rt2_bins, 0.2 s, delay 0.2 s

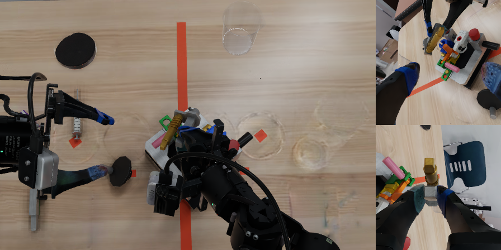R 315 -2 185, 77 44 -45, 55 -14 82, 12. L 291 105 218, 1 -93 -36, -80 21 -57, 69. Camera 129 -4 816, 30 -1 -95, -4 -100 0

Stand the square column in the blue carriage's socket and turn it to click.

0 130 124 128 144 136 108 255 120 127 118 115 143 145 66
